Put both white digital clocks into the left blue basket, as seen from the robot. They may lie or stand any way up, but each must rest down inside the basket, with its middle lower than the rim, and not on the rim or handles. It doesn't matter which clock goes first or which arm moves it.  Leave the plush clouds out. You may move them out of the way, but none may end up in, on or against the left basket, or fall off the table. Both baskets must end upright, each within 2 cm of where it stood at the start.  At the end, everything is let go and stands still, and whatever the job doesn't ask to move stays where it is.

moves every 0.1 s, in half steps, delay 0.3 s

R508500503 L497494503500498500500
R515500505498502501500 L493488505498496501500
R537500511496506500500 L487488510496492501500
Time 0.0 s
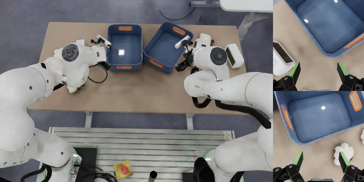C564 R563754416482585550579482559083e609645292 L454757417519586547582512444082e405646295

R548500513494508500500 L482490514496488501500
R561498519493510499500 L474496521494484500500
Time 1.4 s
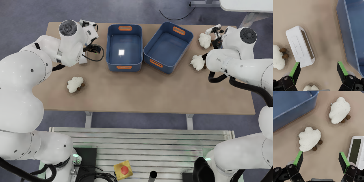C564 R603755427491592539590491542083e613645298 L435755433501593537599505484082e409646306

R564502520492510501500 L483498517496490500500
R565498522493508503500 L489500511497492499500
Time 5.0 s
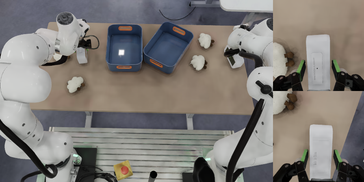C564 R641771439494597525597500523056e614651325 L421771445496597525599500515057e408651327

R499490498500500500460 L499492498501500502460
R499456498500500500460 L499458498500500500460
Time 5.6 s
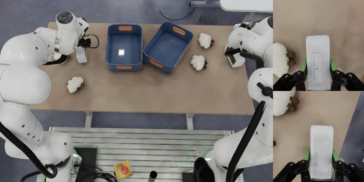C564 R641766439494597525597500523047e614650322 L421766445496597526599500515048e408650324

R499438498 L502438499
R502476499 L502476499
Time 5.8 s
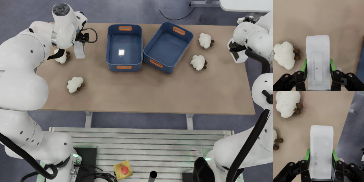C564 R641758439494596526597500523047e615649318 L421758445496597526599500515048e408649320

R502492499 L502492499
hold
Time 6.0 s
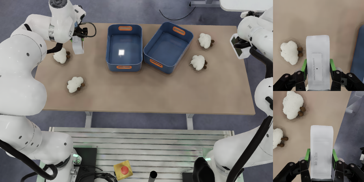C564 R641747439494597525597500523047e615647313 L421747445496597525599500515048e408648316

hold
hold
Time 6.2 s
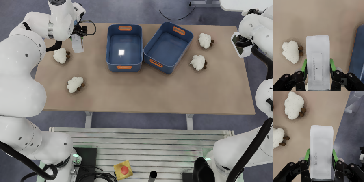C564 R641745439494597525597500523047e615647312 L421745445496597525599500515048e408648315

hold
hold
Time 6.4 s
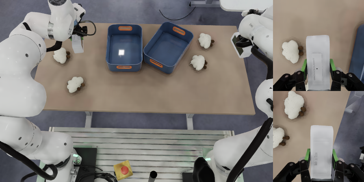C564 R641745438494597525597500523047e615647312 L421745444496597525599500515048e408648315

hold
hold
hold
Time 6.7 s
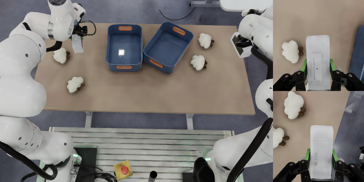C564 R641745438494597525597500523047e615647312 L421745445496597525599500515048e408648315

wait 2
R494500500 L508500503500504500490
R489500500500498500490 L515500505500508500490
R478500500500494500490 L534496510500516500490
R470500499500492500490 L547496516500524500490
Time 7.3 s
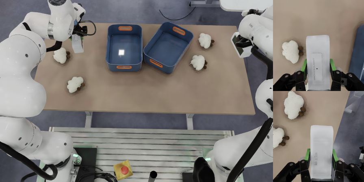C564 R641745438494597525597500523047e615647312 L421745444496597525599500515048e408648315

R457498500500490500490 L559494519500530500490
R450498499500488500490 L562496520500534500490
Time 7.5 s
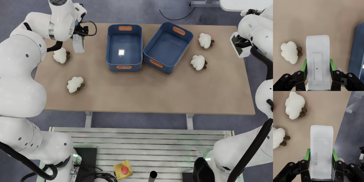C564 R640745438494597525597500524047e615647312 L424744445497597526599500510048e408648315

R447498497501488502490 L564494520500534500490
R449498497501488502490 L564494520497534499490
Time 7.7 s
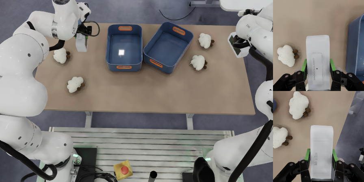C564 R636745438493597525596500527047e615647311 L429744446500597526600500500048e409648316

R448496499500486500490 L562494520497534499490
R446496500500486500490 L562492520498532501490
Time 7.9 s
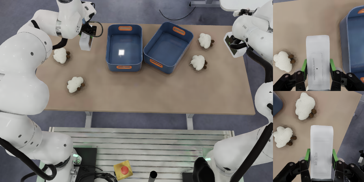C564 R631744438492597525595500531047e614647310 L436743448503596526599500487048e410648318

R447498497500488500490 L564494520500532500490
R450498499500488500490 L565494517500534500490
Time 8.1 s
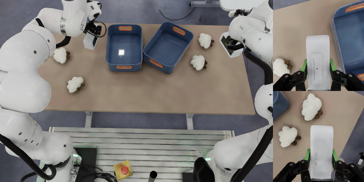C564 R625744438491597524593500536047e614647309 L443743450507597525597500474048e411649321

R450498499500486500490 L562496520497534499490
R448498499500486500490 L560498521498534501490
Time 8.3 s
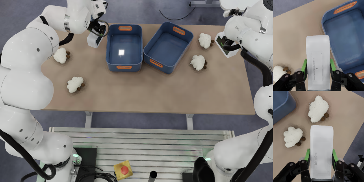C564 R619744438490597524592500540047e613647309 L450742451509597524593500463048e412650324

R448498499499488503490 L565498522498534501490
R447498497499488503490 L564500520500532500490
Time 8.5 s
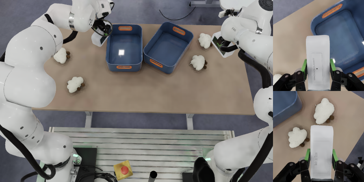C564 R614744438489597524590499545047e612646309 L456741453512596523587500451048e413651327

R448498499500488500490 L563502518497532499490
R446496500500488500490 L562504520497534499490
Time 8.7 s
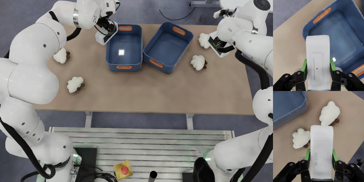C564 R609743438488597523587499549047e612646309 L463741455515597521580501440048e414653331

R446496500500486500490 L558520520498532501490
R448498499498486501490 L552534518500526500490
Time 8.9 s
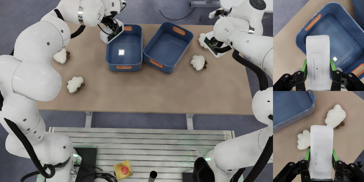C564 R603743437487597522585500553047e611646309 L470741456518597519572501431048e416655334

R449500501499488503490 L539552512500520500490
R447498502501488502490 L529558512500516500490
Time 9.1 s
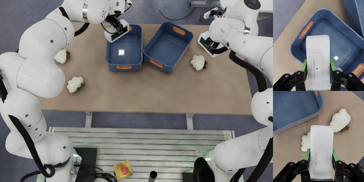C564 R597743437486597522582499557047e610646309 L476742458520597516563500422048e417657338

R447498502500488500490 L513564510500508500490
R446498500500488500490 L505566507
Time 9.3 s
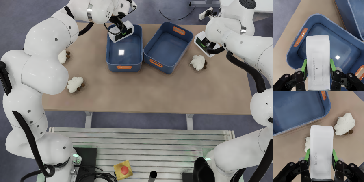C564 R592743437485597521580500561047e610646309 L482746459521597514555500417048e419660343

R449498501498486501490 L500564504
R449498501498486501490 L499560503
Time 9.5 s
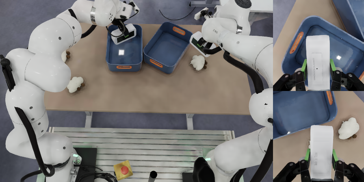C564 R587742437484597520577500564047e609647309 L484752460522597513551499414048e420662346

R447498502498488501490 L499546503
R445500503500488500490 L499534503
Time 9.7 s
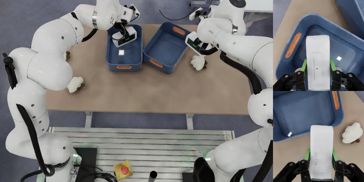C564 R581742437483597520574499568047e608647310 L485759460523597513551499414048e420664348

R446500500501488502490 L497514503501502502519
R449498501501486502490 L497504503501502502519
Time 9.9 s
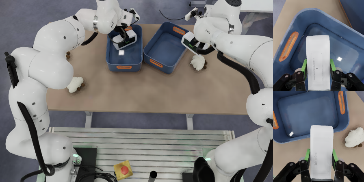C564 R576742437482597518570500571047e607647311 L485765460523597513551499414048e421665349

R447498502499486503490 L497502503501500502519
R447498502498488501490 L498504501500498500513
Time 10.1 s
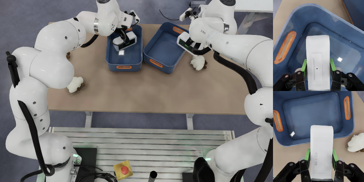C564 R570742436482597518567499574047e606647312 L485767460523597513550500414048e421666350

R444498501498488501490 L498500501498498501505
R446498500500486500490 L498498501
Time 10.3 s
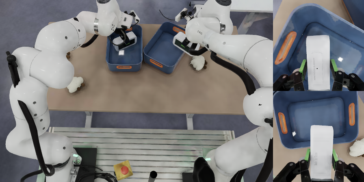C564 R565741436480597517563499577047e605647313 L484767460523597513550500413058e421666350

R449500501500486500490 L500474500
R449500501498488501490 L501456502
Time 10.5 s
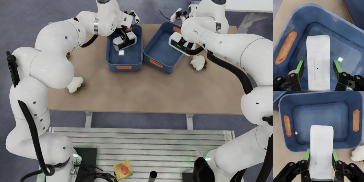C564 R559741436479597516560500580047e604648314 L484767461523597513550500414067e421666350

R444500501498488501490 L495440498500500500516
R444498501498486501490 L490438496500500500516
